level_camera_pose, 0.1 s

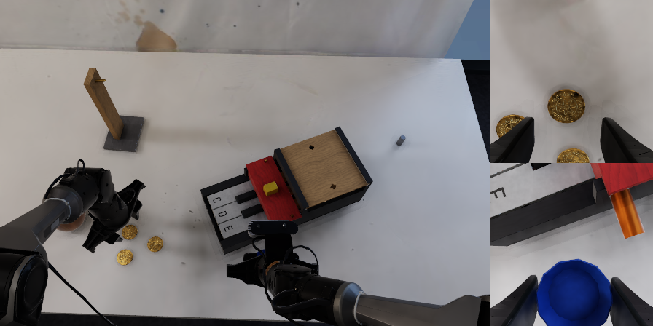R 40 789 189, -13 91 40, 99 13 4, 51. L -260 828 278, 1 100 1, 52 -1 85, 50. Camera 875, 0 89 46, 100 0 0
R510697297487591540599513504051 L435707320501600501552499585050

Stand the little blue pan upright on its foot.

R510700297491590543599506508045 L434707320500600500553500585050
